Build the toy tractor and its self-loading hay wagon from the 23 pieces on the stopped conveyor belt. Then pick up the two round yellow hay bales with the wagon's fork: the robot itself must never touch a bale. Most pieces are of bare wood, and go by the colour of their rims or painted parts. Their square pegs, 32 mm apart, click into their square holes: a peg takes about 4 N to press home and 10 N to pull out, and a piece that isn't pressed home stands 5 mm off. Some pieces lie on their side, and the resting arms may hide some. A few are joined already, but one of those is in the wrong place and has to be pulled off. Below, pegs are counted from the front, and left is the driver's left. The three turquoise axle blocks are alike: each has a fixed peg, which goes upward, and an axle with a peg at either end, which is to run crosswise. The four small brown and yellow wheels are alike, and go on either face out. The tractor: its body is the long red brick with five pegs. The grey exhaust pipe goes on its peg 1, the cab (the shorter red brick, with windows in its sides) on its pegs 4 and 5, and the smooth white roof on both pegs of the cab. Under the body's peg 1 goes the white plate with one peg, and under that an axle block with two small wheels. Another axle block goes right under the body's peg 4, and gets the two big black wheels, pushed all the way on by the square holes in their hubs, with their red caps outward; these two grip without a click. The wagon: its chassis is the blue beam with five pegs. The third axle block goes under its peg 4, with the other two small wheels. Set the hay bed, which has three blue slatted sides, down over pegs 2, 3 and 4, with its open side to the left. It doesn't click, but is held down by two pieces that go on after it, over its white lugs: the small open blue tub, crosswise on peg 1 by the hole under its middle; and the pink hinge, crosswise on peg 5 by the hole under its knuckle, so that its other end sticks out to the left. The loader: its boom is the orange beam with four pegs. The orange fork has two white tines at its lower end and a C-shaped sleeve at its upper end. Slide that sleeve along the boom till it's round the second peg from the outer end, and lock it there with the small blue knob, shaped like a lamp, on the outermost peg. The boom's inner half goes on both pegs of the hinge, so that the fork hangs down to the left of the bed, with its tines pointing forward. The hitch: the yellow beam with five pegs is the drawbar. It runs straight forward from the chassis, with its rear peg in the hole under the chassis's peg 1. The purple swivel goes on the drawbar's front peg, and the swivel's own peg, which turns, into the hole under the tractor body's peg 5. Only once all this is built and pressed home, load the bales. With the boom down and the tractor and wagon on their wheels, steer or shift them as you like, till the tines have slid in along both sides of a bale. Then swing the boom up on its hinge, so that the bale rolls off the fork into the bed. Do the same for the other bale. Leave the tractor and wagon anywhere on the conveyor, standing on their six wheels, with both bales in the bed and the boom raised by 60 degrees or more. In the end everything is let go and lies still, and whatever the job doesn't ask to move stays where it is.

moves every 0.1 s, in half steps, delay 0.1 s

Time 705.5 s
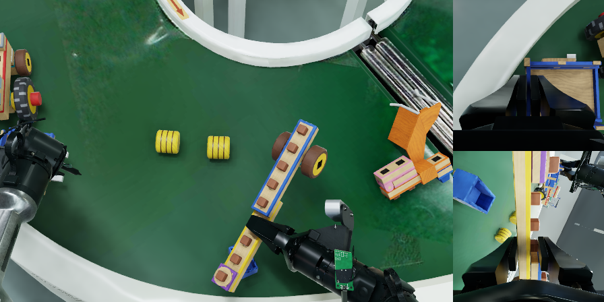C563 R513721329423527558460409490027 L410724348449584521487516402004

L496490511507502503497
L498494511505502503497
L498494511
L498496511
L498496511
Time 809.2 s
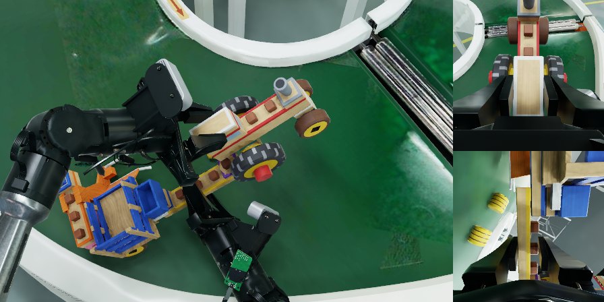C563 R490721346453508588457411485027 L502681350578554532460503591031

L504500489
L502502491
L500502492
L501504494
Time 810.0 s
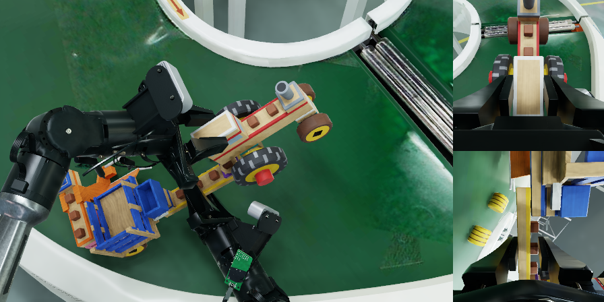C563 R490721346453508588458411485027 L502681348578554530461505592031

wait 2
L500512500502498498490
L498524498502496498490
L496532499
L494532501502494498490
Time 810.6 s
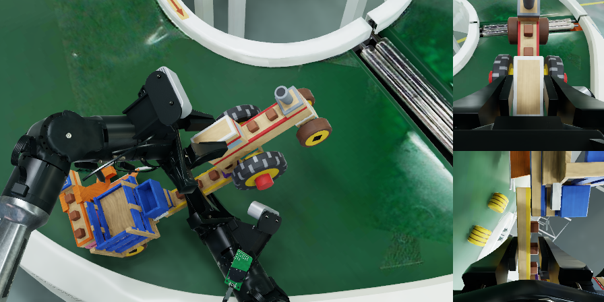C563 R490721346453508588458411485027 L502684347579554530461506592031

L496520503
L498510502
L498502502
hold
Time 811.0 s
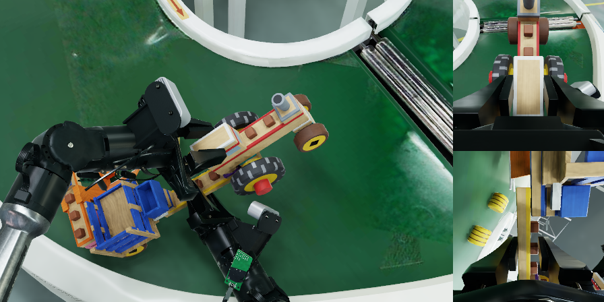C563 R490721346453508588458411485027 L502687347579553532460506591031

hold
hold
hold
hold
hold
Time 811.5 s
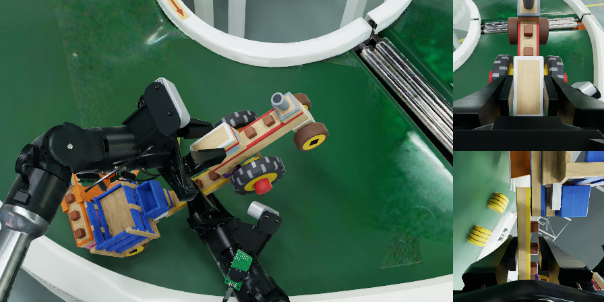C563 R490721346453508588458411485027 L501687347579553532459505591031

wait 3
L500504500
L500508498500496500490
L500510500
L500510502
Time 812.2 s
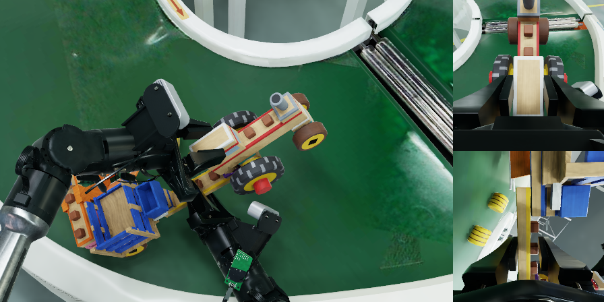C563 R490721346453508588458411485027 L501688347578553533458505591031

L502508502
L504508499
L504508499
L506508499
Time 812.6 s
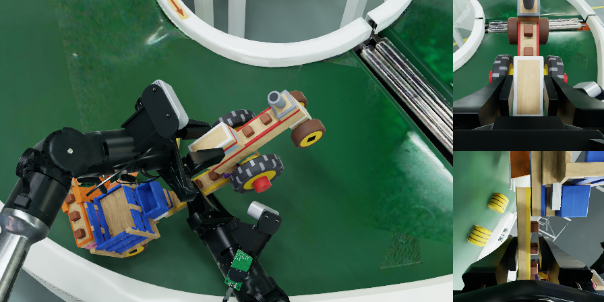C563 R490721346453508588458411485027 L501689348578552535456505590031

L504508499
L504508499
L504510497
L503510495
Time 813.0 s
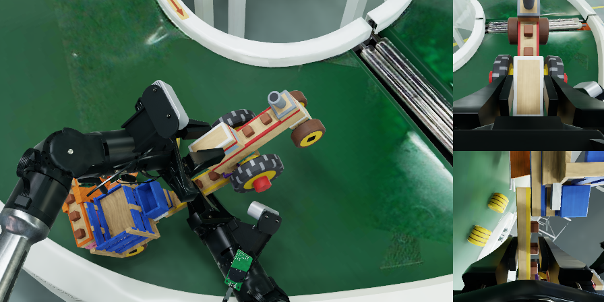C563 R490721346453508588458411485027 L501689348578552535456505590031

L505510495
L507508494
L507508496
L508508498
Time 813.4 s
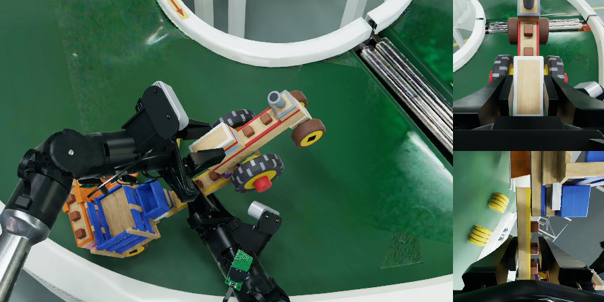C563 R490721346453508588458411486027 L501689348578552535456505590031

L508512498
L505514497
L505514497
L505514497
L505514497
L505514497
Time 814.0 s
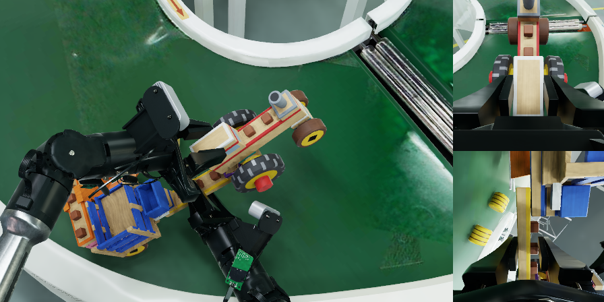C563 R490721346453508588458411486027 L501689348578551536456505590031

L504512497
L504512497
L504510497
L504510497
L502510498
R496496499 L502508498
R496496499 L500508498
R496496499 L500506498
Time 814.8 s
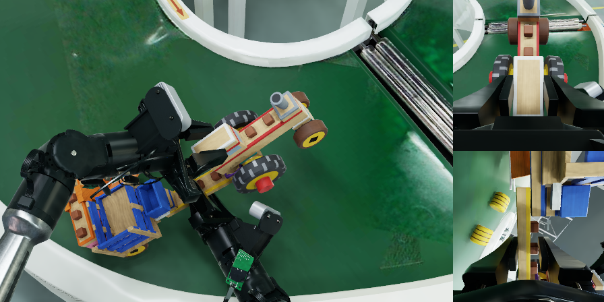C563 R490722346454509588458410487027 L502690348578552535456504590031

R498496498 L500506498
R498496498 L500504498
R498494500 L500504498
R498494500 L500504498
R498496500 L500504498
R498496500 L500504498
R498496500 L500502498
R498496500 L500502498
R498496500
R498496500
R500496500
R500496500
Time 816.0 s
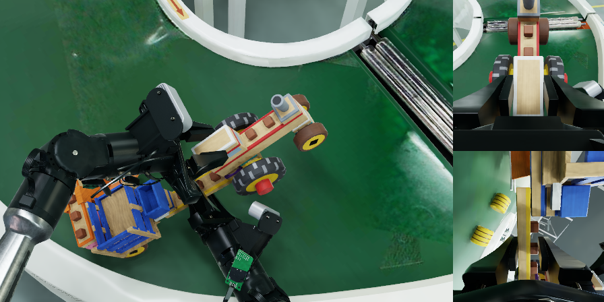C563 R490722346453509588458410487027 L502690348578552534457505590031

L498496500
L494494501498498498490
L494494501
L494496501
R502498502 L495496503
R502498502 L493496504
R502498502 L495496505
R503498504 L497496505
R503498504 L501496504
R502498502 L501498504
R502498502 L501500504
L501502504
R502498502 L501502504
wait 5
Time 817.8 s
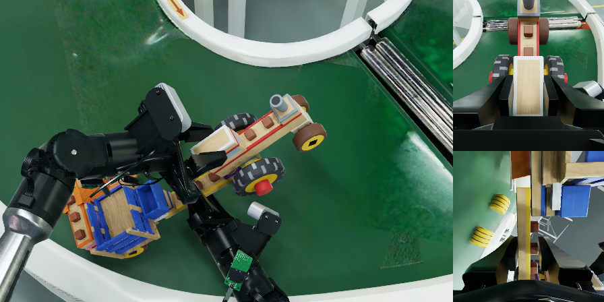C563 R490722346453509588458410487027 L502691348578552534457506590031

hold
hold
hold
R500502500 L500500500502502500490
R500504500 L500498498504504499490
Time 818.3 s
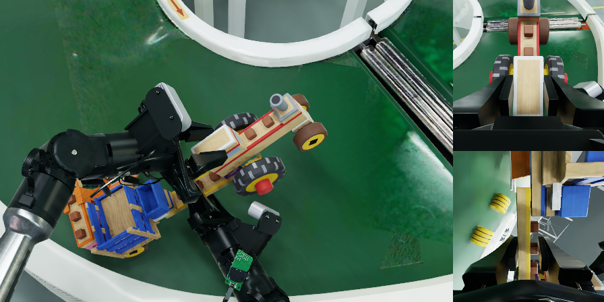C563 R490722346453509588458410487027 L502691348578552534457506590031

R498504498 L500498498506506499490
R495504497500498498490 L497498496507508496490
R495502497 L497498496506506499490
R495502497 L499496496506504501490
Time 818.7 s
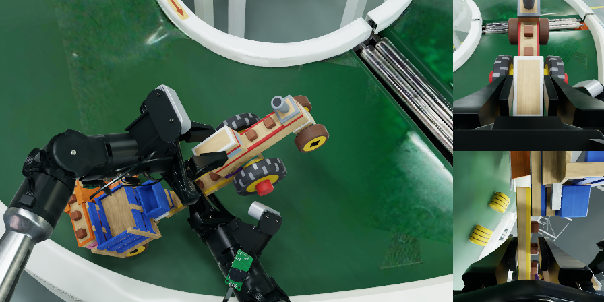C563 R490722346453508588457411486027 L502691348580550534459504591031

R493502495 L499496496502504502490
R493500495 L498496498500502500490
R493500495 L497496496
R493500495 L499496496
R493500495 L497496496
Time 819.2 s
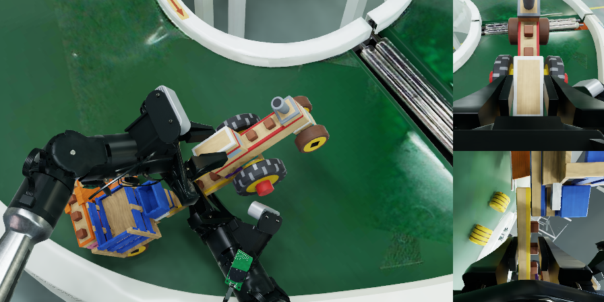C563 R490722346453508588456411485027 L502691348580550534459504591031

R493500495 L497496496
R493500495 L499496496
R495500495 L501496496
R497500496 L501496496
R497500496 L502496498
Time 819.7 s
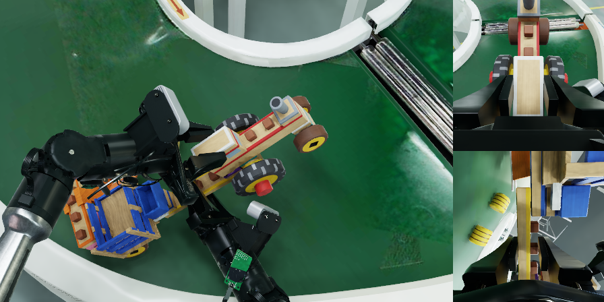C563 R490722346453509588456411486027 L502691348580550533459504591031

R497502496 L502496498
L502496498
hold
hold
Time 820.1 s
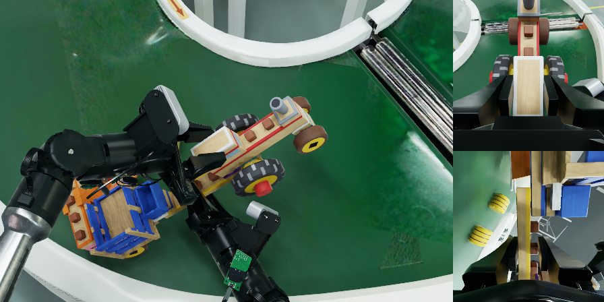C563 R489721346453509588456411486027 L502691348580550533460504591031

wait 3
R495494497504498501490 L502502500502502502490
R491486494506496501490 L502506498
R493486495506498501490 L502506500
R491482494508498500490 L504508497498500502490
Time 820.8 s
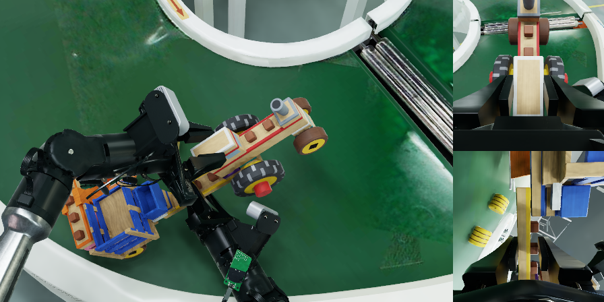C563 R489721346453509588457411486027 L502691347580551533460503592031

R491478494509496502490 L504510497
R491478494509496502490 L504510497
R488474492511496502490 L504512497498500502490
R486468493513496501490 L504514497
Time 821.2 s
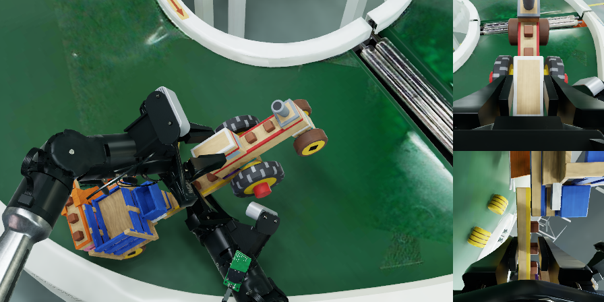C563 R489721345452508587458411485027 L502691347580551532461502592031

R486468491513496501490 L504516497496500503490
R486466491513496501490 L504516499494502501490
R486466491513496501490 L504516499
R486466491513496501490 L504516497496500503490
R486466491513496501490 L504516497
R486466491513496501490 L504516497
R486468493513496501490 L504516499
R488470492511496502490 L504516499
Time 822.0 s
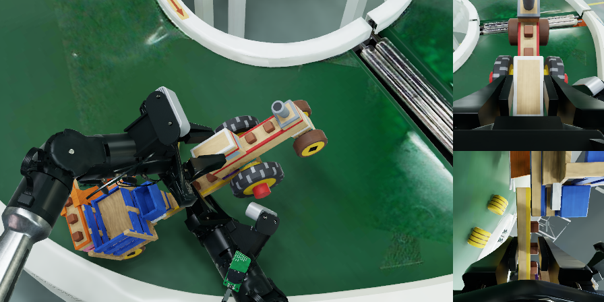C563 R489721345452508587458411485027 L502691347580551532461502592031

R489472494511496502490 L504516499
R489476494508496500490 L504518499
R491478494508498500490 L504520499
R491478496508498500490 L504520499
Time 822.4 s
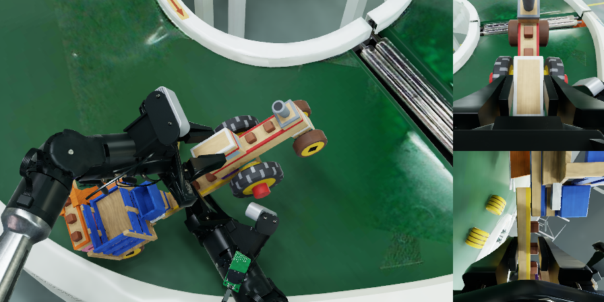C563 R488720345452507587458410484027 L502691347580551532461502592031

R491478496508498500490 L504520499
R493480495508498498490 L504520499
R493480495508498498490 L504520499
R493482497508498498490 L504520499
R495478497508498498490 L504524497496498503490
R498476498508500500490 L501526496498496502490
R496476499508500500490 L503528495501494504490
R496476499510500500490 L503532495503494504490
R496476499508500500490 L505532497501496504490
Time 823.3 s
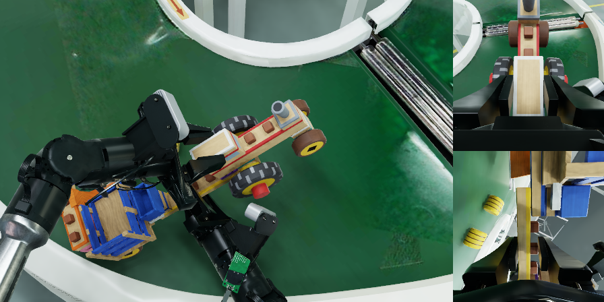C563 R488719345451506587459410483027 L501690346579550535460500591031

R496476499508498500490 L505534497499498506490
R496478499508498498490 L506536499495500505490
R496478499508500498490 L506536501493500506490
R496478499508500498490 L504536501493502506490
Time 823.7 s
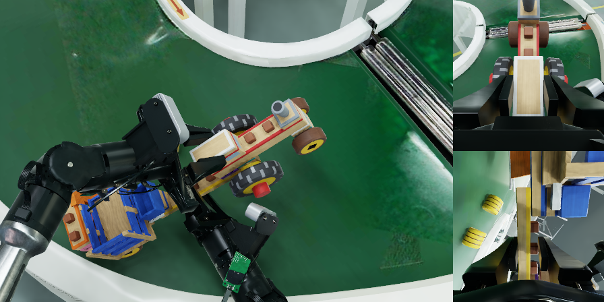C563 R488719345451505587459410483027 L501690346579549537458498591031

R495478497508498498490 L504536499493502506490
R493478497508498498490 L504536499493502506490
R496478499508500498490 L506536499493502506490
R496478499508500498490 L506536499493502506490
R495478497508498498490 L506536499493502506490
R496478499508498498490 L504536499493502506490
R496480499508500498490 L506536499493502506490
R500494502502502498490 L505526503493502504490
R507508507499502496490 L504520507492502502490
R507510507497502496490 L502518508492502502490
R512518510495504497490 L502514508494502501490
R515524511493504497490 L500512510
R517528513491506496490 L500508510
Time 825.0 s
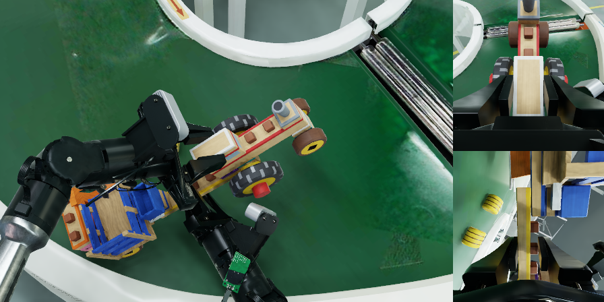C563 R488719345451505587459411482027 L502689346580549535460500591031

R519532514489506496490 L500506510
R519534514489506496490 L500508508
R521540514487506497490 L498506511
R526546515485506495490 L496504511498496498490
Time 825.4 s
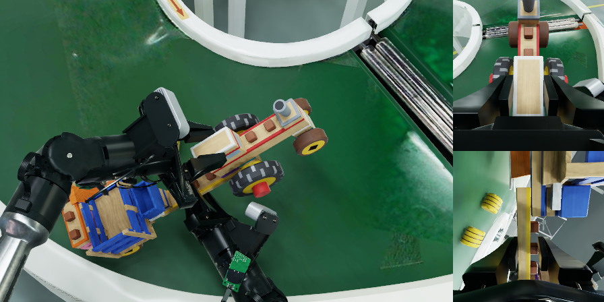C563 R488719345452505587459410482027 L502689347580550534461500592031

R528550517485508495490 L496502511
R528550517485508495490 L496502511
R526550517485508495490 L496502511
R526550517485508495490 L496502511
R526550515485508495490 L496502511
R526550515485506495490 L496502511
R526550517485506495490 L496502509
R523546512487506495490 L496502509
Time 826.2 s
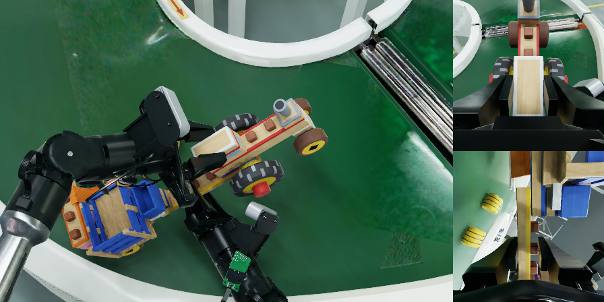C563 R488719345452506587459410483027 L502689347580550534461501592031

R521540512487506497490 L495498507
R519536510489506496490 L497496505
R518532509491504498490 L496494503
R516528509492504500490 L496494503
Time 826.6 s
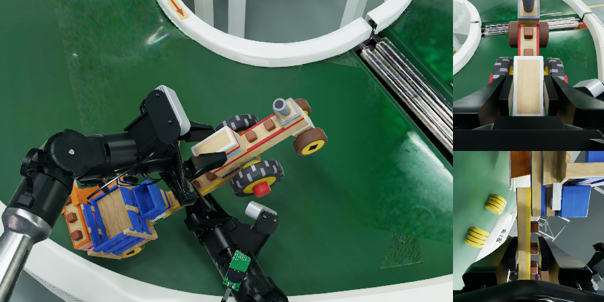C563 R489720345452508587458411484027 L502690347580550533460502592031

R516526507492504500490 L496494503
R516524507492504500490 L498494500
R513522505494504499490 L498494500
R513520505494504499490 L498494500
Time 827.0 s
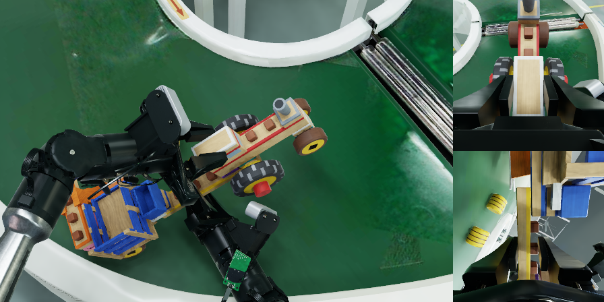C563 R489721346452508587457411484027 L502691348580550534460502592031

R511518506494502501490 L498492498
R511516504 L498492498
R509516504 L498494500
R509514504494504501490 L498494498
R509512504494504501490 L498492498
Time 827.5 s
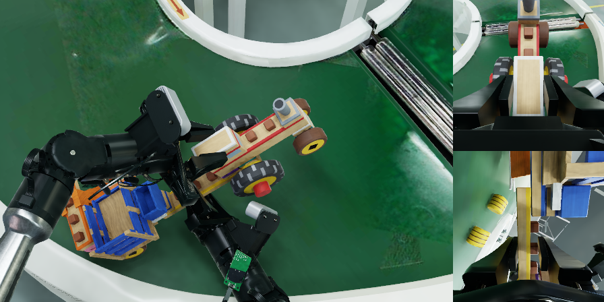C563 R489721345452508587457411484027 L502691348579550534460502591031

R507512503 L500492498
R500506498498500500490 L499496496502502498490
R493502493500498500490 L501500494
R495506495 L505504495
R495510497499498504490 L508508498500502502490
R498512498497498507490 L512512500499502504490
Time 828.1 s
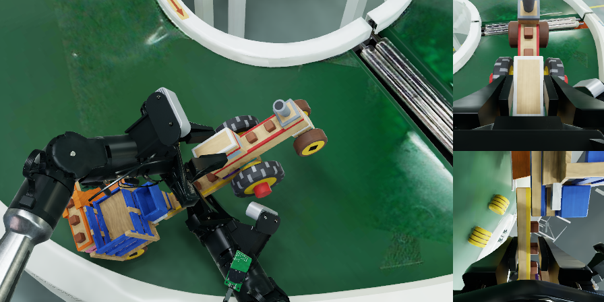C563 R489722345452509587457411485027 L502692348580550534460502592031

R498514498497498507490 L513512501499502506490
R498516498497498507490 L513514503497502507490
R498512498 L511508502
R498512498499498504490 L510508500
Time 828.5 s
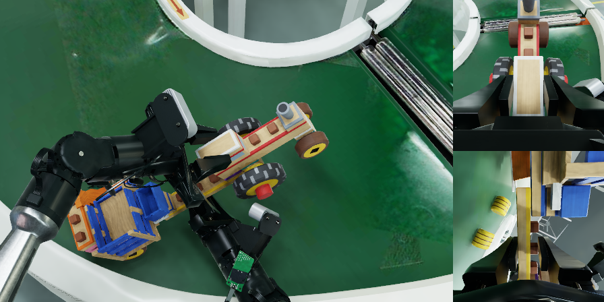C563 R490723346452508587460409486027 L504694348578552533460502592031

R497514496499498504490 L510510500499502504490
R497512496 L510510500
R495510497 L508506500
R495508497 L506502499
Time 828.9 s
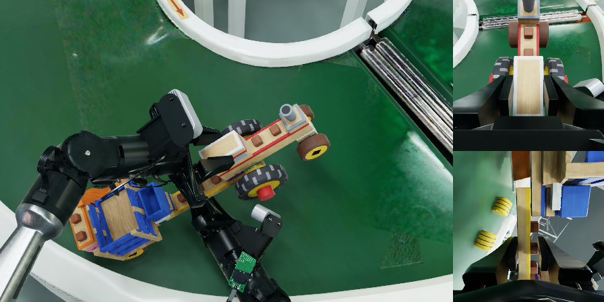C563 R490725346451507587462408486027 L504696348578554533460502592031

R493506497 L504500499
R493506497
R493506497 L504500499
R495504497 L504500499
R495504497 L504498499
R495504497
